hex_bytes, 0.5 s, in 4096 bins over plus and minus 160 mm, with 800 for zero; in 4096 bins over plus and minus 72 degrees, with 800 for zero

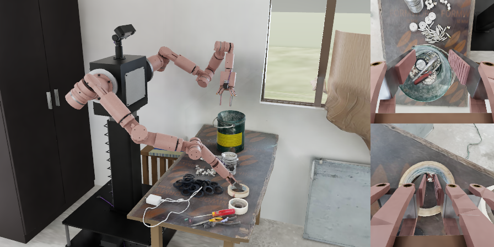R 260 888 1542, 66 74 12, 18 -1 -98, 14. L 235 613 2015, -8 97 -24, -94 0 34, 53. Camera 929, 0 34 94, 100 0 0

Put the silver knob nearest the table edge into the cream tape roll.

77E7FE8DC8058097FFABD80080080080080080055C
